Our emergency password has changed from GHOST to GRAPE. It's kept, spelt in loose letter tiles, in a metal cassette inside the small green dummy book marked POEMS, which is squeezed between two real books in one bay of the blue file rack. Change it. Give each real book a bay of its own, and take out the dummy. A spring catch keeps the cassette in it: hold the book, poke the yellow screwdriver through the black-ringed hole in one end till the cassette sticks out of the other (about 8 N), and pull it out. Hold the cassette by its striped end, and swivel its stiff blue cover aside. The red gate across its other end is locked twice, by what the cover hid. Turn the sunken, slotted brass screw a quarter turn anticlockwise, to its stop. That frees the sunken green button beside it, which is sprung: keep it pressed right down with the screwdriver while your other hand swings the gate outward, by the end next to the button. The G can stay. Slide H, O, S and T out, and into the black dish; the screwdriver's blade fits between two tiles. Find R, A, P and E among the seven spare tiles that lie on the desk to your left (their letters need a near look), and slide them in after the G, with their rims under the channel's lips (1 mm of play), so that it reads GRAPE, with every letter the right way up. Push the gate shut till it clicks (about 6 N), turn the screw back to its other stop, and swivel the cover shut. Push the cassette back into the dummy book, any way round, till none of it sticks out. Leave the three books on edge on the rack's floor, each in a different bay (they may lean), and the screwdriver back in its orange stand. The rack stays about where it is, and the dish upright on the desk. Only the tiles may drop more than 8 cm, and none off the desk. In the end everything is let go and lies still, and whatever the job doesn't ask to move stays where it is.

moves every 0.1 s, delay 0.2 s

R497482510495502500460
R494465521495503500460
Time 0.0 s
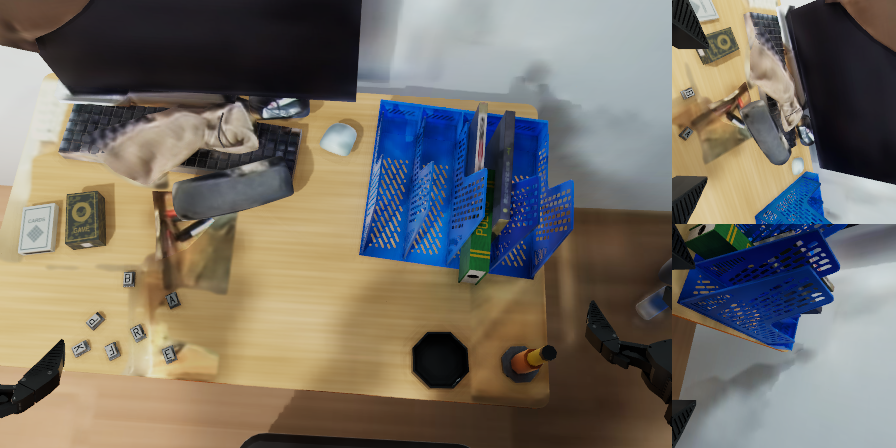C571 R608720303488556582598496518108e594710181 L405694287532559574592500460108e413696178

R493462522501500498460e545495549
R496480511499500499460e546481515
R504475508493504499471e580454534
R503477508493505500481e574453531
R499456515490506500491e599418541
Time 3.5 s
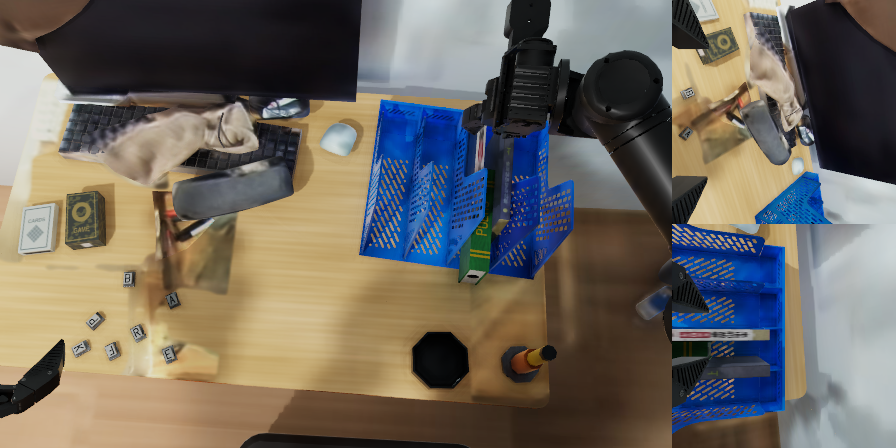C571 R563709365504595530599500486041e599649278 L405694287532559574592500460108e413696178

R498506502499500500500
R499505501
R500503500
hold
hold
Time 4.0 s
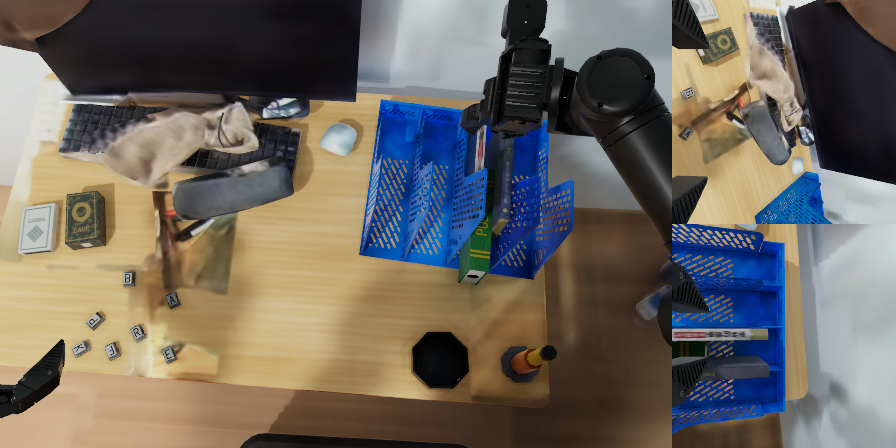C571 R563711366504596529599500485041e597648279 L405694287532559574592500460108e413696178

hold
R500514506
R501528512
R501523507
R501523507
R501529511
R502523506
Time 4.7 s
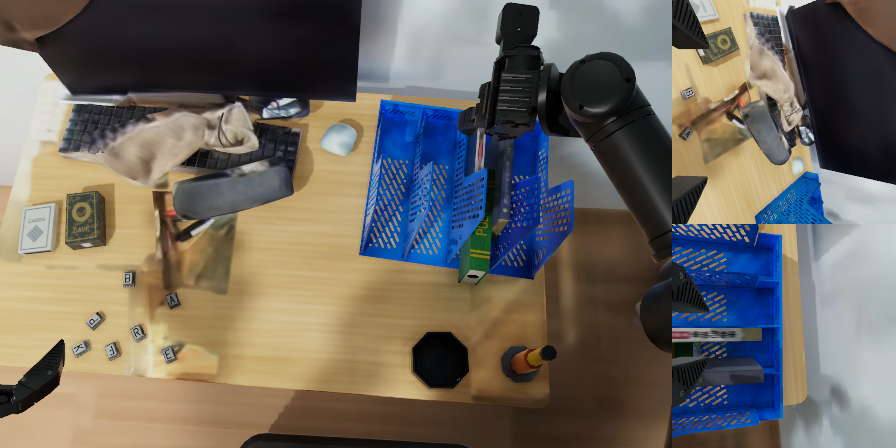C571 R563719369504596529599500485041e593650280 L405694287532559574592500460108e413696178

R502513503
R501511504
R501512504
R500513503
R500508501500500500460
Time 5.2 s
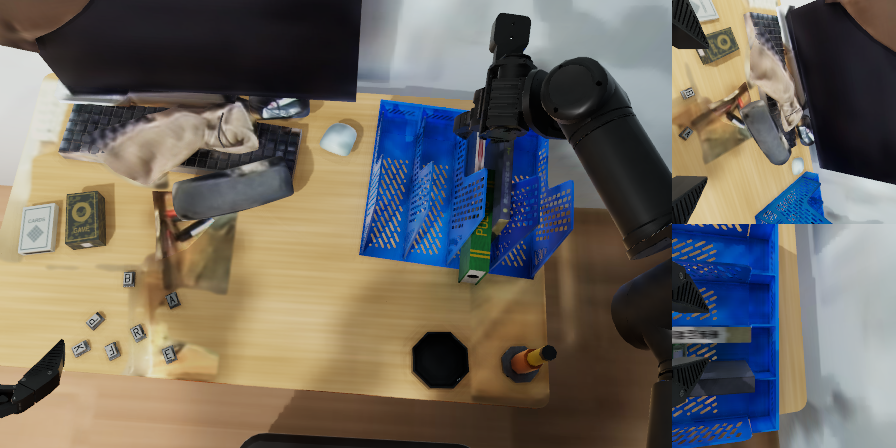C571 R564729373504596529599500485041e586651282 L405694287532559574592500460108e413696178

R501503500499500500460
R501500500500500500469
R500499500500500500484
R500499500500500500483
R500499500500500500483
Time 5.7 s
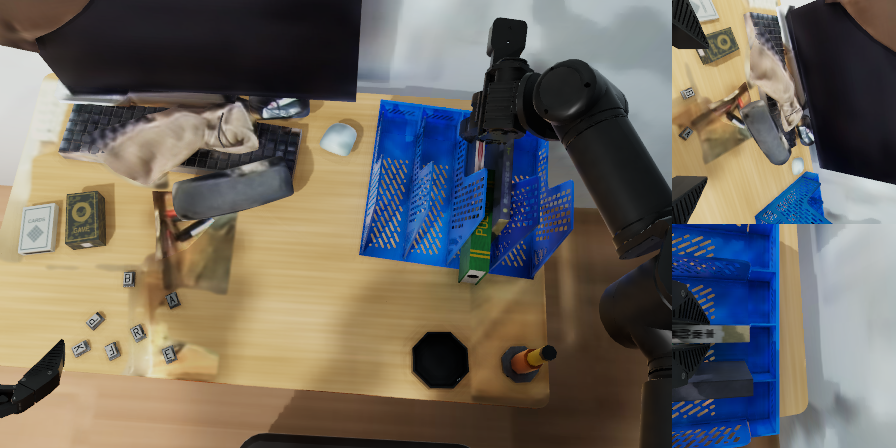C571 R564732373504596529599500486017e584651282 L405694287532559574592500460108e413696178

R500480497
R500460494500500501490
R500448496
R501447497502500502490
R500468499e510495498
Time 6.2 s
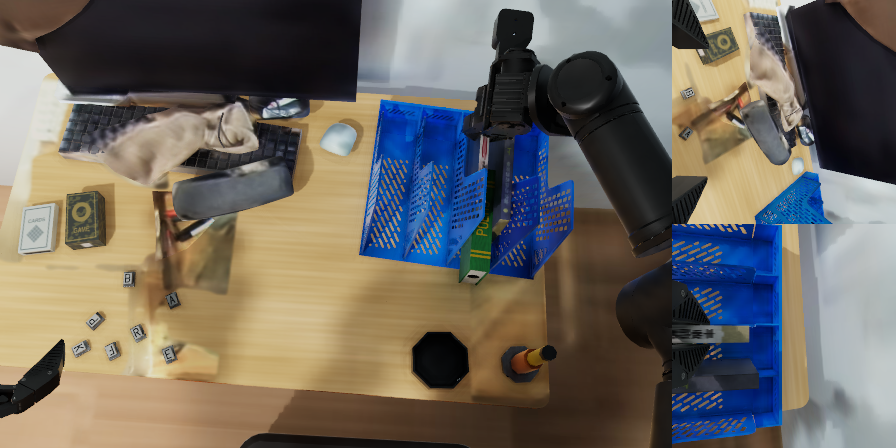C571 R564720370504596528599500485017e588649281 L405694287532559574592500460108e413696178

R500488501e502501499
hold
hold
R500497501
R500497501
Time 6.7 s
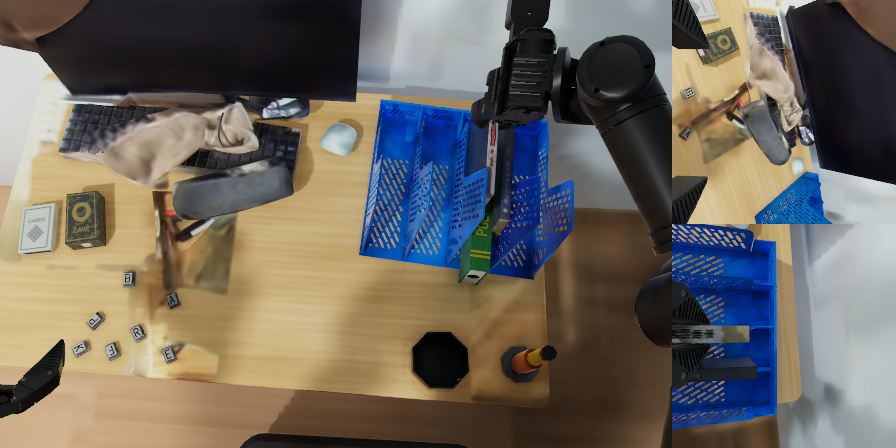C571 R564713370503596529599502485017e592647281 L405694287532559574592500460108e413696178

R500498501
R499498501
R499498501
R499498501
R499498501
R499498501
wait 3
